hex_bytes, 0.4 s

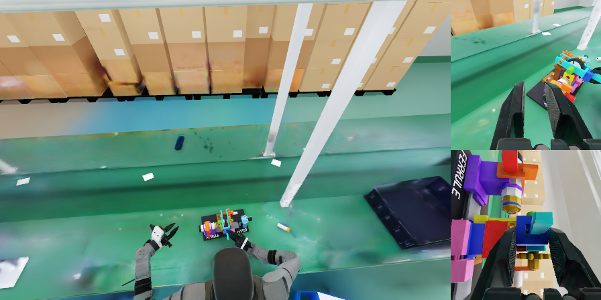R 2 1028 323, -83 -6 55, 2 -100 -8, 30. L -249 895 310, 59 23 78, 80 0 -60, 20. Camera 1129, -1 75 66, 100 1 0

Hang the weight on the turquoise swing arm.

7F18028037F680B7F472D800800800800800800C3E
